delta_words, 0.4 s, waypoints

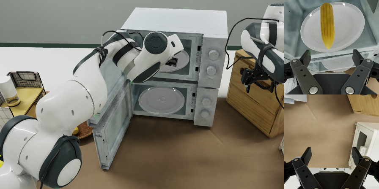R 437 635 810, 2 100 -3, 100 -2 -7, 87. L 54 563 958, 8 63 77, 94 22 -28, 82. Camera 967, -3 61 79, 100 4 0

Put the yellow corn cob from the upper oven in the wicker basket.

L left 1 down 25 away 7 tipaway 7 ccw 2 open 1
